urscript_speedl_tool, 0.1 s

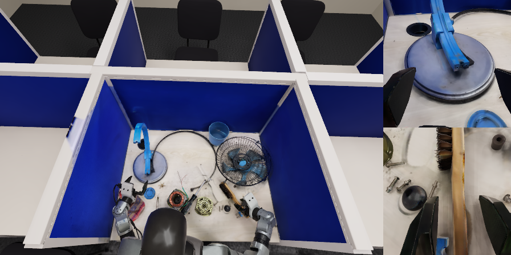R 257 1031 144, -51 71 49, 81 21 55, 39. L -251 967 242, 29 32 90, 96 -6 -28, 82. Camera 1059, 1 87 49, 100 -1 0

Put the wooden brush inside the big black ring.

speedl(in_tool([0.002, -0.003, 0.000, 0.00, 0.00, 0.00]), a=5) # right
rq_move(137) # right
speedl(in_tool([0.000, 0.000, 0.000, 0.00, 0.00, 0.00]), a=5) # left
rq_move(0) # left
